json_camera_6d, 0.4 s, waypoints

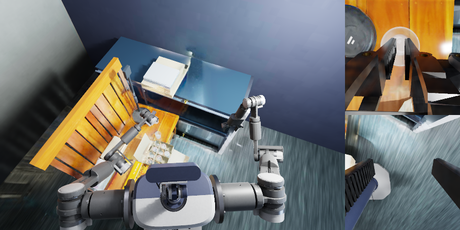R 391 105 1310, -2 50 86, 100 -2 4, 73. L -139 37 1537, 13 15 98, 92 35 -18, 12. Camera 1479, 0 -50 -86
{"right": {"position": [0.391, 0.105, 1.310], "rotation": [-0.034, -0.864, 0.503, 0.999, -0.018, 0.036], "gripper": 0.073}, "left": {"position": [-0.139, 0.037, 1.537], "rotation": [0.366, -0.926, 0.088, 0.921, 0.348, -0.176], "gripper": 0.012}}

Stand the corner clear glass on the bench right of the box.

{"right": {"position": [0.391, 0.105, 1.310], "rotation": [-0.033, -0.864, 0.502, 0.999, -0.017, 0.036], "gripper": 0.073}, "left": {"position": [-0.163, 0.011, 1.550], "rotation": [0.295, -0.951, 0.088, 0.948, 0.280, -0.152], "gripper": 0.020}}
